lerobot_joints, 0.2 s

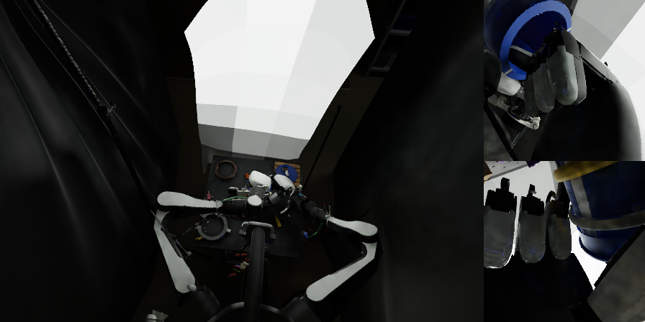R joints -35 -75 77 17 29 -34, 483 -29 56, -13 98 -18, -99 -13 0, 88, tips 33 130 70, 37 13 79, 22 74 4, 36 74 -10, 49 73 -28. L joints 6 -85 50 73 73 -12, 426 -2 126, 1 -18 -98, 100 1 0, 9, tips 25 -88 81, 24 -51 82, 23 -73 23, 40 -70 13, 57 -68 2. Camera -108 38 1168, 56 4 -83, 11 -99 3
{"right_j1.pos": -35.4, "right_j2.pos": -74.6, "right_j3.pos": 76.9, "right_j4.pos": 17.4, "right_j5.pos": 29.0, "right_j6.pos": -34.4, "right_grip.pos": 94, "right_thumb_x.pos": 33.1, "right_thumb_y.pos": 129.6, "right_thumb_z.pos": 70.0, "right_index_x.pos": 37.5, "right_index_y.pos": 13.4, "right_index_z.pos": 78.6, "right_middle_x.pos": 22.2, "right_middle_y.pos": 74.1, "right_middle_z.pos": 4.0, "right_ring_x.pos": 36.3, "right_ring_y.pos": 73.5, "right_ring_z.pos": -10.5, "right_little_x.pos": 48.7, "right_little_y.pos": 72.9, "right_little_z.pos": -27.9, "left_j1.pos": 6.1, "left_j2.pos": -84.8, "left_j3.pos": 50.2, "left_j4.pos": 73.2, "left_j5.pos": 73.3, "left_j6.pos": -11.9, "left_grip.pos": 9, "left_thumb_x.pos": 25.1, "left_thumb_y.pos": -87.7, "left_thumb_z.pos": 80.6, "left_index_x.pos": 23.9, "left_index_y.pos": -50.9, "left_index_z.pos": 81.9, "left_middle_x.pos": 23.3, "left_middle_y.pos": -72.7, "left_middle_z.pos": 22.8, "left_ring_x.pos": 39.5, "left_ring_y.pos": -70.1, "left_ring_z.pos": 12.5, "left_little_x.pos": 56.7, "left_little_y.pos": -67.6, "left_little_z.pos": 2.0}

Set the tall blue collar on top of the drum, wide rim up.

{"right_j1.pos": -35.5, "right_j2.pos": -74.6, "right_j3.pos": 76.8, "right_j4.pos": 17.4, "right_j5.pos": 29.1, "right_j6.pos": -34.4, "right_grip.pos": 85, "right_thumb_x.pos": 33.1, "right_thumb_y.pos": 129.6, "right_thumb_z.pos": 70.0, "right_index_x.pos": 37.5, "right_index_y.pos": 13.5, "right_index_z.pos": 78.6, "right_middle_x.pos": 22.2, "right_middle_y.pos": 74.1, "right_middle_z.pos": 4.0, "right_ring_x.pos": 36.3, "right_ring_y.pos": 73.5, "right_ring_z.pos": -10.5, "right_little_x.pos": 48.7, "right_little_y.pos": 72.9, "right_little_z.pos": -27.9, "left_j1.pos": 6.2, "left_j2.pos": -79.6, "left_j3.pos": 47.9, "left_j4.pos": 72.3, "left_j5.pos": 64.0, "left_j6.pos": -7.6, "left_grip.pos": 0, "left_thumb_x.pos": 25.1, "left_thumb_y.pos": -87.8, "left_thumb_z.pos": 80.7, "left_index_x.pos": 23.9, "left_index_y.pos": -50.8, "left_index_z.pos": 82.0, "left_middle_x.pos": 23.3, "left_middle_y.pos": -72.7, "left_middle_z.pos": 22.8, "left_ring_x.pos": 39.5, "left_ring_y.pos": -70.1, "left_ring_z.pos": 12.5, "left_little_x.pos": 56.7, "left_little_y.pos": -67.6, "left_little_z.pos": 2.0}
